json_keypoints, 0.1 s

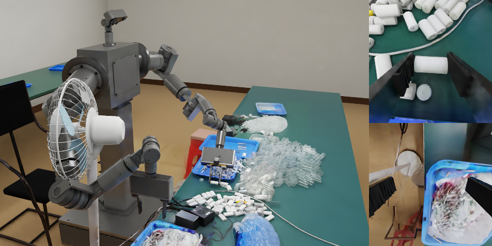R 407 -532 83, 0 -1 -100, 100 3 0, 96. L 551 -117 34, 7 -69 -72, -100 -10 0, 40. Camera 936 -1617 900, -32 88 -34, 94 34 0
{"right": {"points": [407.3, -530.8, 203.5, 348.8, -533.5, 83.7, 464.6, -530.4, 83.2]}, "left": {"points": [543.0, -34.1, 119.7, 521.1, -120.2, 33.8, 580.7, -114.3, 33.5]}}

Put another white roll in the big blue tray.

{"right": {"points": [407.3, -530.8, 203.5, 348.9, -533.5, 83.7, 464.6, -530.4, 83.2]}, "left": {"points": [543.0, -27.5, 160.0, 526.4, -113.1, 73.9, 575.8, -108.2, 73.8]}}
